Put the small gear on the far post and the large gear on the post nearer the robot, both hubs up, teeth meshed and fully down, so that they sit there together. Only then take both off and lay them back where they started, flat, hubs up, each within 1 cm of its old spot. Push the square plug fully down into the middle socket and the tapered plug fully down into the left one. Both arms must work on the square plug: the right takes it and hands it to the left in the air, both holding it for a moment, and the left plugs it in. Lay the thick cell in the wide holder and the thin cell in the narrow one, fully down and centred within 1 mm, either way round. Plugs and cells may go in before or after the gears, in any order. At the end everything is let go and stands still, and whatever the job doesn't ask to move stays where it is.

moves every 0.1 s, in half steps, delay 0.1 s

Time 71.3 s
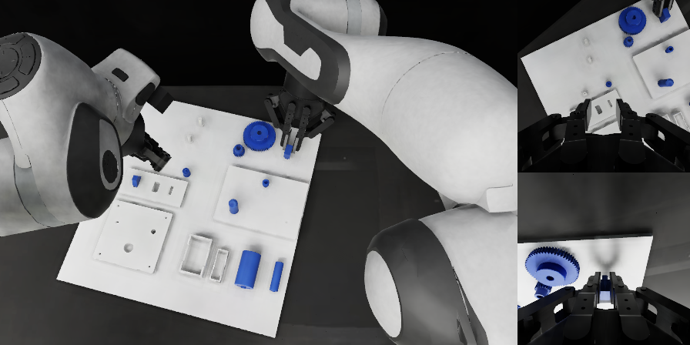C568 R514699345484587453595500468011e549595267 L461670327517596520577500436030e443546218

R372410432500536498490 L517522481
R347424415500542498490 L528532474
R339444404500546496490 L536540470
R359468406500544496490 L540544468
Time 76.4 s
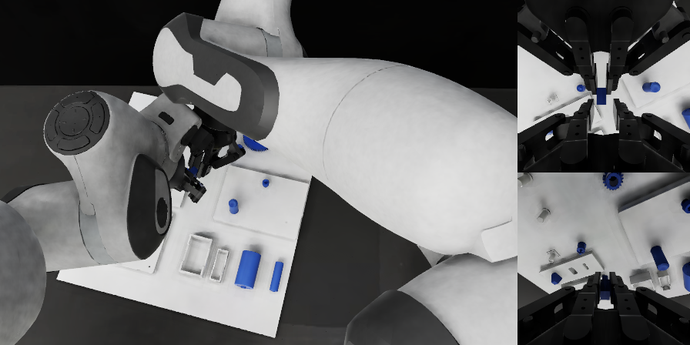C568 R476687327468587461577500436011e541576255 L472685321517596520577500437024e446549226

hold
L498500500
L498502502
L496502502
L496504504
L498504502
L498504502
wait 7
L498500500500500502476
L498500500500500500476
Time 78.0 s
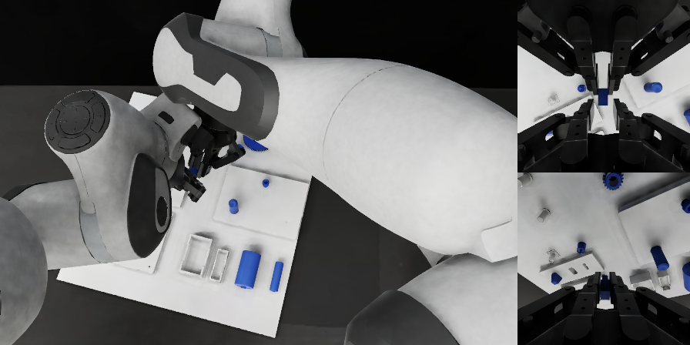C568 R476687327468587461577500436011e541576255 L472685321517597520577500436021e446549226

L500500500500500500479
L500500500500500500488
L500500500500500500490
L500500500500500500490
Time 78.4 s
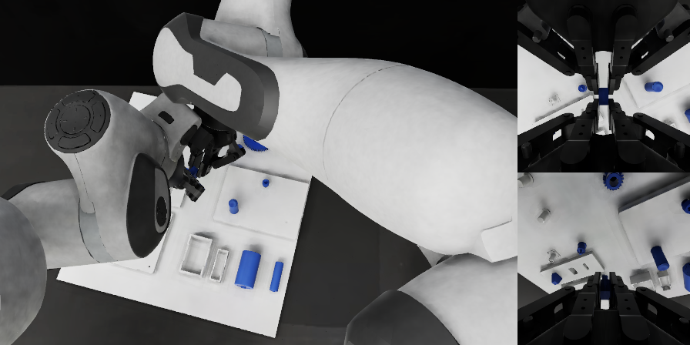C568 R476687327468587461577500436011e541576255 L471685321516597520577500436010e446549226

L500500500500500500490
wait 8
R502498498500500500525
R502498500500500500525
R506488504500500500525
R508480508500500500516
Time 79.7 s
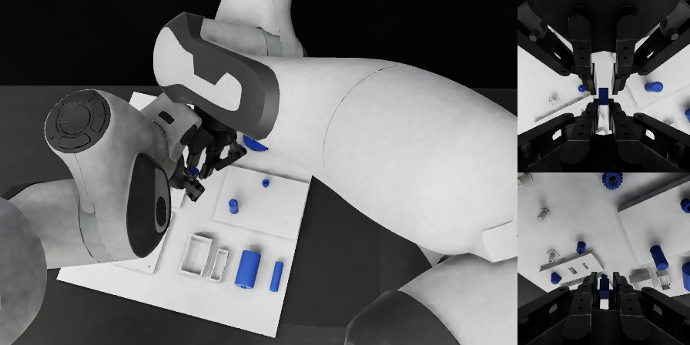C568 R476686326468587461577499436029e541576254 L471685321516597520577500436010e446549226

R519464515502500498507
R527454520
R547454513508500492500
R566460504513500489500
